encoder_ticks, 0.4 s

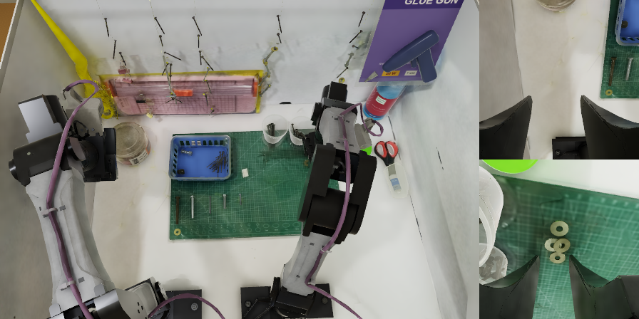R joints -17 115 79 -49 9 63, 356 -252 21, 4 -18 -98, -99 -17 -1, 31. L joints 21 78 77 -65 10 19, 269 236 207, 46 -1 -89, -1 -100 1, 51. Camera -26 -32 920, 40 -3 -92, -5 -100 1
1860,3351,2942,1494,2150,2766,31,2292,2931,2929,1313,2163,2269,51

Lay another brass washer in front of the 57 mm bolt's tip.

1859,3364,2937,1490,2147,2766,29,2292,2931,2929,1313,2163,2269,51
